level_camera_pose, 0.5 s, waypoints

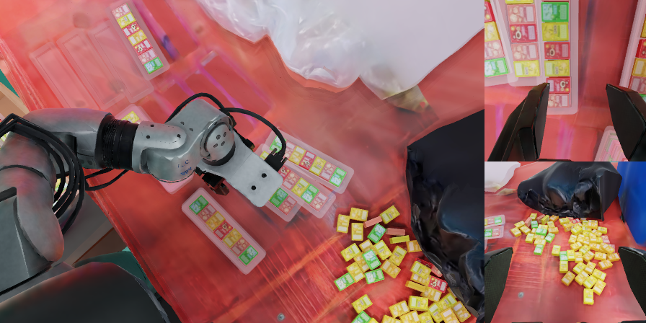R 73 762 -127, 72 32 62, 65 -2 -76, 82. L -10 885 151, 22 96 -19, -65 0 -76, 45. Camera 933, 0 98 19, 100 0 0
R518690218572532562565498424082 L498721288522596481435500424045

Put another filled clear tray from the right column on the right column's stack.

L499722293522596483438500421045
